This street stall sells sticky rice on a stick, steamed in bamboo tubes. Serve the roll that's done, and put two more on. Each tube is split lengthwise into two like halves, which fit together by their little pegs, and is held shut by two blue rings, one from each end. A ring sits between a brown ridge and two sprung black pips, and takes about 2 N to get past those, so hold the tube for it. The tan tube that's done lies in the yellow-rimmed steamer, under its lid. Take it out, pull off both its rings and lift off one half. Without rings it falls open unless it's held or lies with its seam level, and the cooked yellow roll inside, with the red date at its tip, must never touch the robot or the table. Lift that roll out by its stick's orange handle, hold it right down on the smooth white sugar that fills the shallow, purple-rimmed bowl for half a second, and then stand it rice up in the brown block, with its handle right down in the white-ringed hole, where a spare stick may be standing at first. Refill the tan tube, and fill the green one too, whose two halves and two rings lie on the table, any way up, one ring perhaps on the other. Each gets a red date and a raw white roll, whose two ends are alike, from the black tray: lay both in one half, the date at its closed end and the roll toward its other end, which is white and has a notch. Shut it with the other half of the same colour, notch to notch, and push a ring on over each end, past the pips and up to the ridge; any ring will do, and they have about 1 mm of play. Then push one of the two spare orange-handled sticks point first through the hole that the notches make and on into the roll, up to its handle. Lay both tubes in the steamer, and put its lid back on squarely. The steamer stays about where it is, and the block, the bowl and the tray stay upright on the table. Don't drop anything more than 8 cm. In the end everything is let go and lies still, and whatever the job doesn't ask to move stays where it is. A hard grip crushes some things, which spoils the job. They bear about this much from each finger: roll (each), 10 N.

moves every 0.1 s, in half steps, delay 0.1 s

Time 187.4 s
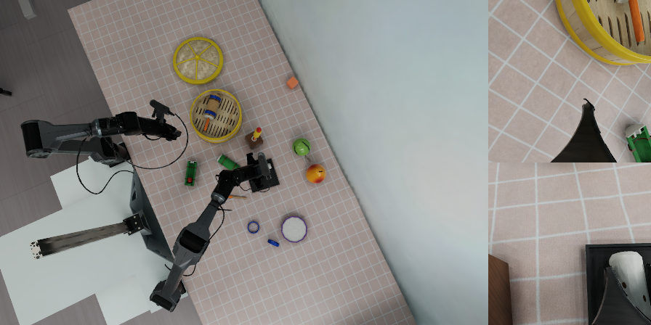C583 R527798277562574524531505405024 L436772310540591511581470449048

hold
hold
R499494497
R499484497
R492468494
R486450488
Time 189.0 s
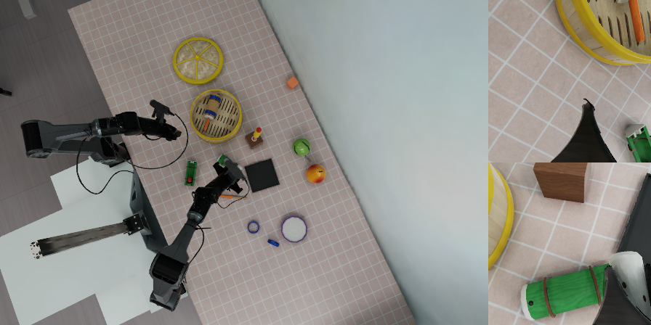C583 R490787274539577551575506434024 L436772310540591511581470449048

R344478514520428488500
R343480512522430484500
R355482506523436482500
R366484503523442482500
R402484502519458485500
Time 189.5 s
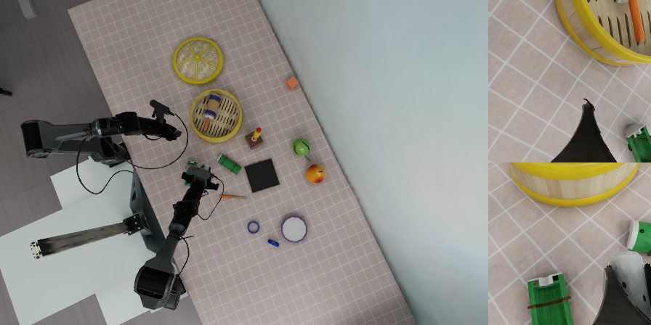C583 R460788275515569571597503477024 L436772310540591511581470449048

R432484501515472488500
R464482504513486493500
R484480505509494496500
R490480506507496499500
R493482505507498499500
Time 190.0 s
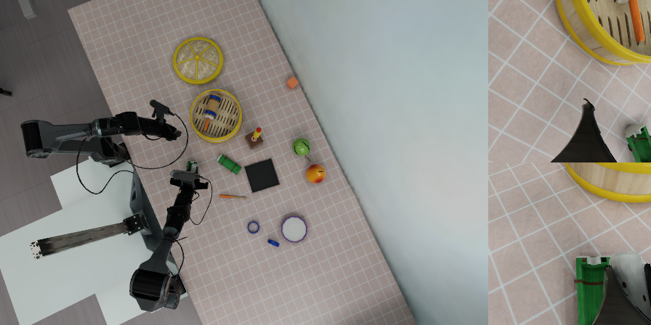C583 R453788274510565575599500488024 L436772310540591511581470449048

R493482505506498501500
R493482505505496498500
R494484504
R494490504
R496496503
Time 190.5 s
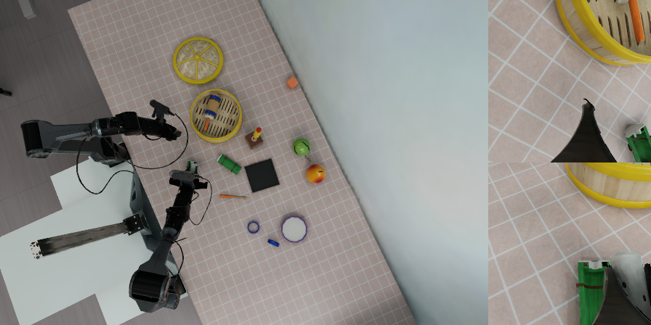C583 R452786275509563577599500489024 L436772310540591511581470449048

hold
hold
hold
R495508504
R492514507502500501500
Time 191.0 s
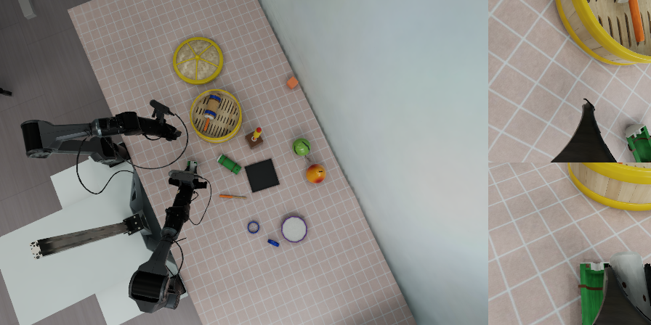C583 R451786275509563577599500489024 L436772310540591511581470449048

R485528512504500500500
R483546516504502500500
R487554511
R494554504
R498544495
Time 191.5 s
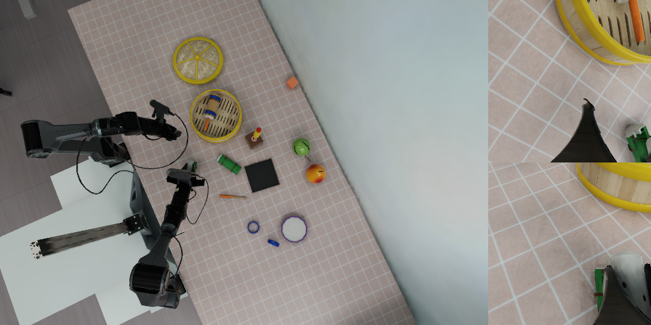C583 R448791278509560580599500489024 L436772310540591511581470449048

R499534488493502501500
R501524485493502501500
R499518484490500502500
R500516482490500502500
R501514485490502502500
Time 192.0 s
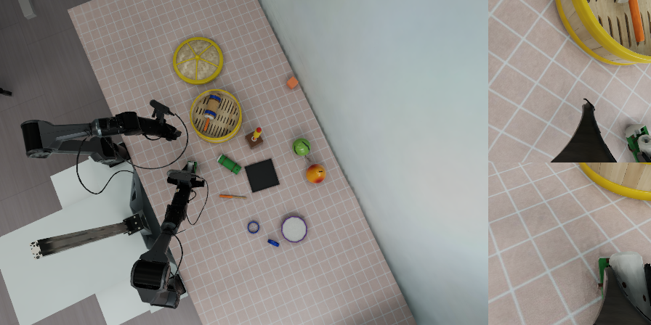C583 R448794277508562578599500490024 L436772310540591511581470449048

R502510487493502501500
R503510490
R502508492
R502508492
R502508492496502500508
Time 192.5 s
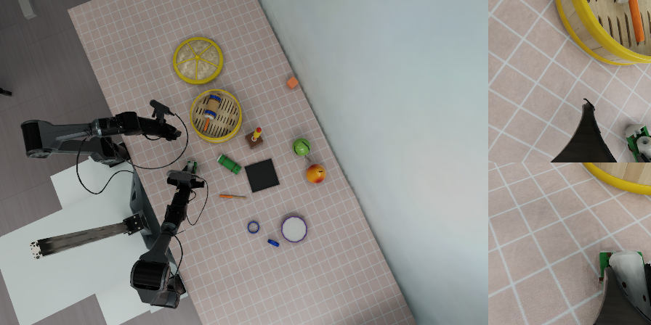C583 R448794276508563578599500489024 L436772310540591511581470449048

R501508494496500500508
R500506496498500499505
R500504496
hold
hold
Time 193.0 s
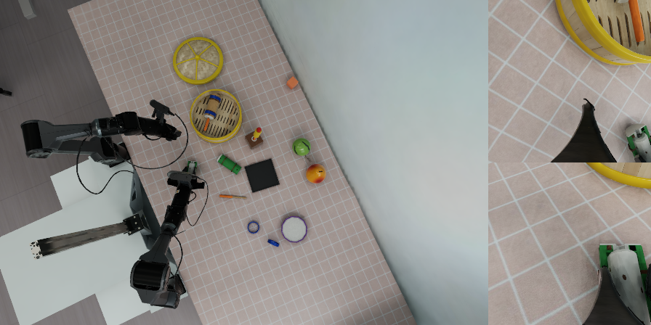C583 R448795275509564576599500489031 L436772310540591511581470449048

R500494496
R498490490
R500476473
R501466458
R500466457
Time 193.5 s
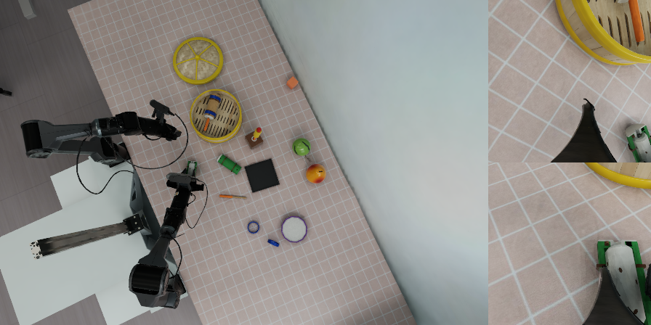C583 R447792271509563577599500489031 L436772310540591511581470449048

R498474461
R501488476
R502498487
R503502495
R504502497
